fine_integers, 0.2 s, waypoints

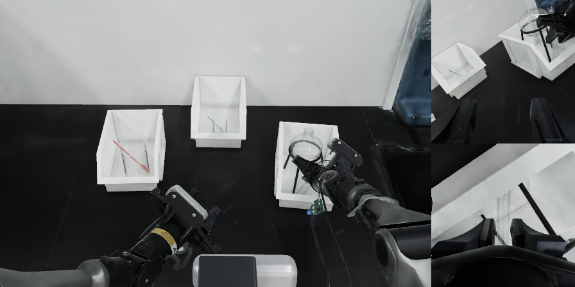R 561 -227 74, 76 5 -65, 34 82 46, 17. L 376 35 185, 84 -49 -21, -53 -74 -41, 39. Camera -193 -2 843, 75 1 -66, 2 -100 0
56135,-22736,7373,6709,22092,3726,1720,37621,3467,18522,21210,-11085,19402,3934

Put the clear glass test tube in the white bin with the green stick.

55538,-22946,8573,6925,21672,3753,256,37670,3412,18516,21232,-11049,19400,4002
